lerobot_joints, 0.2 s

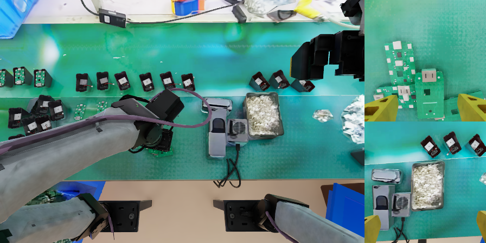R joints -13 76 97 -83 -5 -10, 274 -275 306, 47 -1 -89, -2 -100 0, 94. L joints -39 88 48 -44 -10 -28, 220 88 37, 19 8 -98, -17 -98 -11, 56. Camera 57 -3 561, 40 0 -92, 0 -100 0
{"right_j1.pos": -12.5, "right_j2.pos": 76.5, "right_j3.pos": 96.6, "right_j4.pos": -82.8, "right_j5.pos": -5.3, "right_j6.pos": -10.3, "right_grip.pos": 100, "left_j1.pos": -39.1, "left_j2.pos": 87.8, "left_j3.pos": 48.0, "left_j4.pos": -44.3, "left_j5.pos": -10.2, "left_j6.pos": -28.2, "left_grip.pos": 60}

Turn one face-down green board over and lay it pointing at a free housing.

{"right_j1.pos": -12.5, "right_j2.pos": 76.5, "right_j3.pos": 96.6, "right_j4.pos": -82.8, "right_j5.pos": -5.3, "right_j6.pos": -10.3, "right_grip.pos": 100, "left_j1.pos": -39.4, "left_j2.pos": 86.0, "left_j3.pos": 46.2, "left_j4.pos": -43.5, "left_j5.pos": -10.0, "left_j6.pos": -29.0, "left_grip.pos": 59}
